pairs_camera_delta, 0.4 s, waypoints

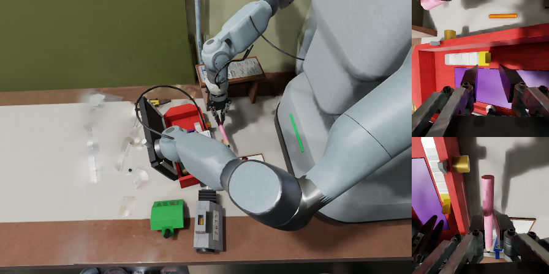R 59 -53 981, 9 74 67, 96 -25 14, 14. L -20 23 969, 21 1 98, 25 97 -6, 29. Camera 911, -1 -54 -84

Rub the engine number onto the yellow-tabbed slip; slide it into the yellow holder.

R: position x=+0 y=+0 z=+0 grip=-14 | L: position x=+9 y=+1 z=+30 rotation rx=+0.1 ry=+0.3 rz=+0.0 grip=-1
